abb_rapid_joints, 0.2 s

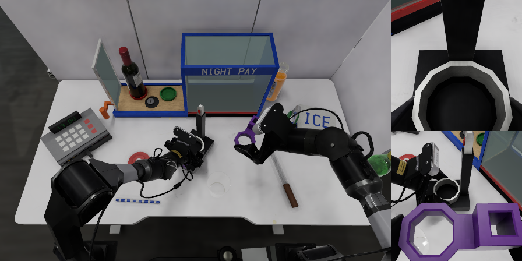R joints 12 73 -58 41 51 -64, 290 -134 278, 41 64 -65, 83 -55 -1, 88. L joints -44 113 -51 -31 -16 22, 353 19 46, 60 -39 -70, -53 -85 1, 74. Camera -4 -9 855, 47 2 -88, 2 -100 -1
T_ROB_R: MoveAbsJ [12.2,72.8,-58.4,41.2,50.9,-63.5], vmax, fine, tool0;
T_ROB_R: g_MoveTo 87.8;
T_ROB_L: MoveAbsJ [-43.8,112.9,-50.7,-30.8,-15.9,22.2], vmax, fine, tool0;
T_ROB_L: g_MoveTo 74.2;

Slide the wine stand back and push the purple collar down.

T_ROB_R: g_MoveTo 80.9;
T_ROB_L: MoveAbsJ [-46.0,114.0,-51.4,-31.8,-17.3,23.2], vmax, fine, tool0;
T_ROB_L: g_MoveTo 63.5;
